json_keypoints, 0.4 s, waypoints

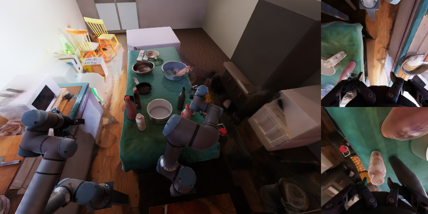R 620 -563 212, 46 -19 -87, 38 92 1, 70. L 371 368 399, 46 0 -89, -3 100 -1, 88. Camera -129 -112 1110, 62 -9 -78, -14 -99 0
{"right": {"points": [564.9, -540.7, 316.0, 603.1, -604.8, 211.8, 637.8, -521.6, 212.3]}, "left": {"points": [316.2, 368.4, 505.6, 370.0, 422.2, 398.3, 372.7, 314.6, 399.7]}}

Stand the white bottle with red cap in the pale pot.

{"right": {"points": [564.8, -540.2, 313.5, 602.7, -604.2, 209.1, 637.4, -520.9, 209.6]}}
